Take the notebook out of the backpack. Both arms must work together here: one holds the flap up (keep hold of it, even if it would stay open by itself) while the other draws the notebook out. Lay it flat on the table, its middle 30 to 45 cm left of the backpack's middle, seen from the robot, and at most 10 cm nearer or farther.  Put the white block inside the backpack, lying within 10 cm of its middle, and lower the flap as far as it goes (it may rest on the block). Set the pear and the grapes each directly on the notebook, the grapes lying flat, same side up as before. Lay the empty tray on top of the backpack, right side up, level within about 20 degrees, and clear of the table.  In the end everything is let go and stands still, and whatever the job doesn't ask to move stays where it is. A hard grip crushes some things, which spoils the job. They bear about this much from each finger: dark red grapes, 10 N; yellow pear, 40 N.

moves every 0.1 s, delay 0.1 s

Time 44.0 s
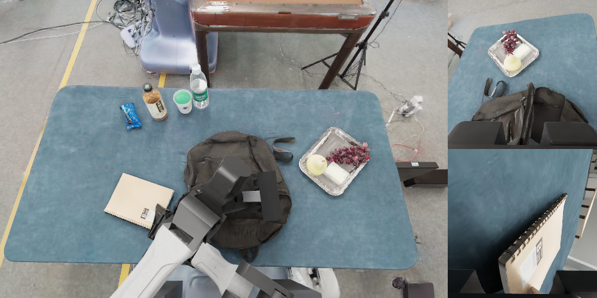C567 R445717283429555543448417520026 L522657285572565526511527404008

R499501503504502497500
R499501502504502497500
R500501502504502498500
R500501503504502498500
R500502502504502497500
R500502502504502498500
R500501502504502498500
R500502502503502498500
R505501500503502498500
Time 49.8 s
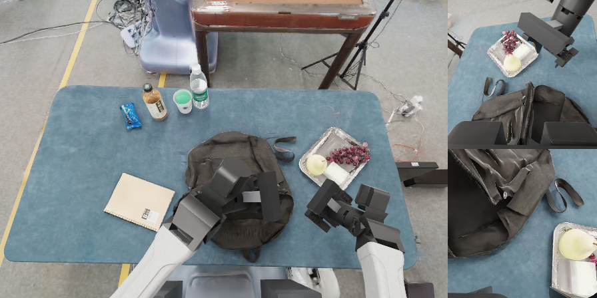C567 R580692283468579552563477574073 L522657285572565526511527404008

R532489517501504500500
R531489517500504500500
R535489517499505501500
R545489522499507502500
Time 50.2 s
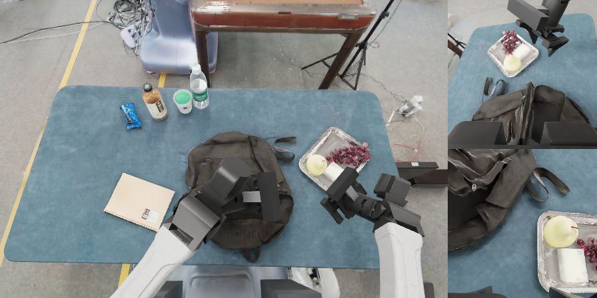C567 R590691288467580550570485570073 L522657285572565526511527404008

R535491516500505500500
R533491516500505500500
R535490517499505501500
R544491521499507502500
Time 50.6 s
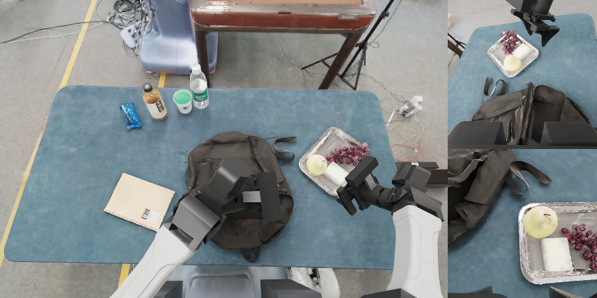C567 R601690293466580549576493565073 L522657285572565526511527404008

R535493515499506500500
R534495515499506500500
R535495517498507501500
R541497520498508502500
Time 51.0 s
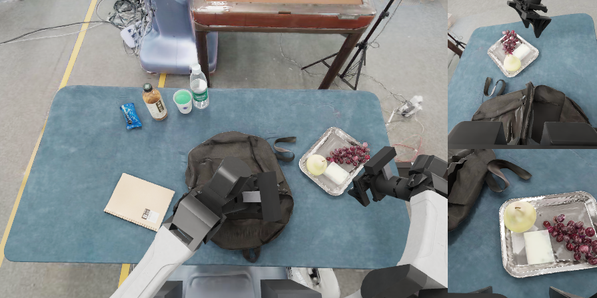C567 R611690298465580548581500559073 L522657285572565526511527404008

R527507516498501500500
R511512514499495497500
R499513512500490495500
R500506509501491494500
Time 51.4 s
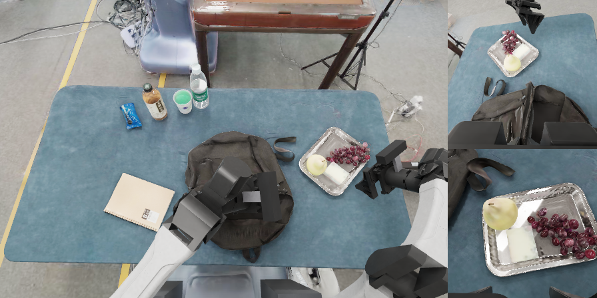C567 R617695301462581546582506557073 L522657285572565526511527404008

R498504510502491494500
R497503511502491494500
R497504511502491494500
R497505510501491495500
